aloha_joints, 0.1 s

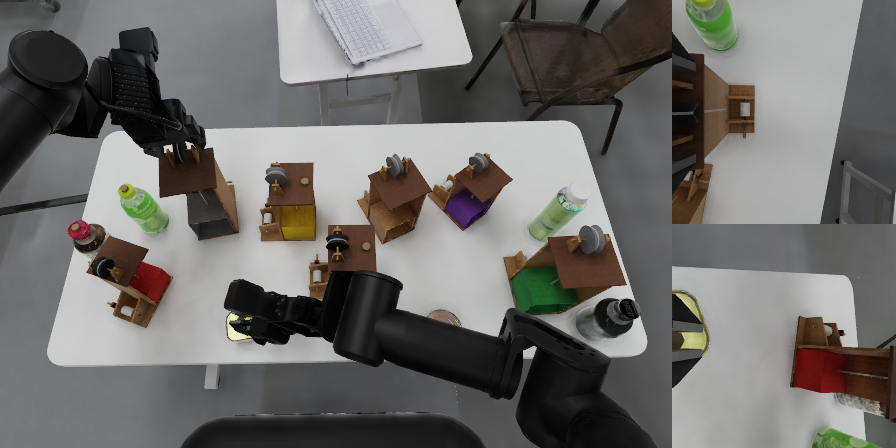R joints -37 -16 77 -95 -33 37 7, 336 185 68, 14 75 -64, 98 -19 0, 13. L joints -91 35 -97 -50 146 57 53, 605 279 244, 24 5 -97, 20 -98 0, 62. Camera 147 -11 875, 43 2 -90, 0 -100 -2
[-1.582, 0.609, -1.698, -0.868, 2.541, 0.998, 0.928, 0.58, -0.654, -0.282, 1.343, -1.650, -0.572, 0.647, 0.129, 0.12]

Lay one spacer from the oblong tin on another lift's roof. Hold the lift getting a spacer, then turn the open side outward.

[-1.582, 0.646, -1.688, -0.936, 2.586, 0.956, 0.992, 0.19, -0.658, -0.292, 1.328, -1.694, -0.601, 0.682, 0.100, 0.00]
